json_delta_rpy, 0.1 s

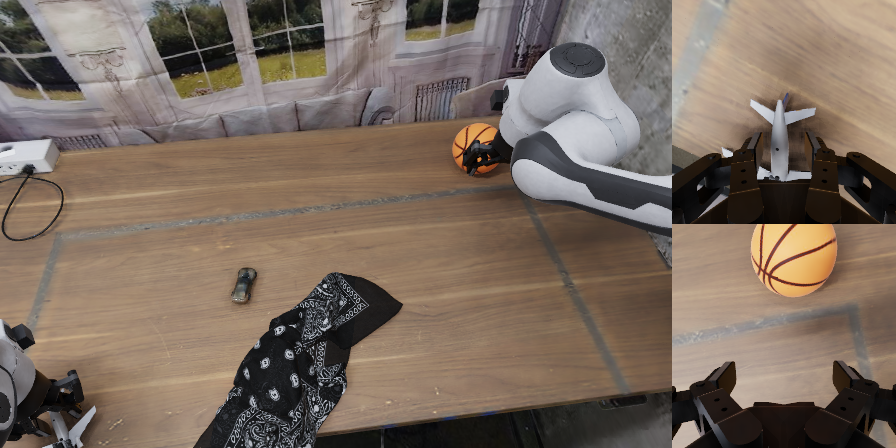R 703 -410 137, 30 -3 -95, -16 -99 -2, 85. L 365 398 30, 0 -1 -100, 48 -88 0, 38. Camera 106 -13 791, 61 -8 -79, -13 -99 0

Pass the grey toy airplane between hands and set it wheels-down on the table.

{"right": {"position": {"x": -1.5, "y": 0.2, "z": 1.4}, "rotation": {"roll": 0.1, "pitch": 0.3, "yaw": -0.1}}, "left": {"grip": 0.41}}
